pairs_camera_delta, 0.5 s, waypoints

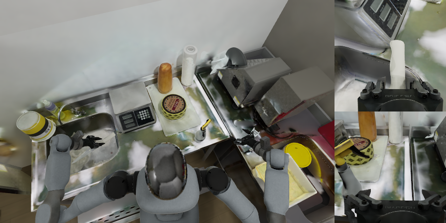R 443 133 1127, -36 -36 86, 90 -36 23, 102. L -457 209 1229, 45 9 89, 63 68 -39, 42. Camera 1523, -1 -49 -87

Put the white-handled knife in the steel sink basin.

L: position x=-78 y=+10 z=+160 rotation rx=+2.4 ry=-5.7 rz=-23.2 grip=-42
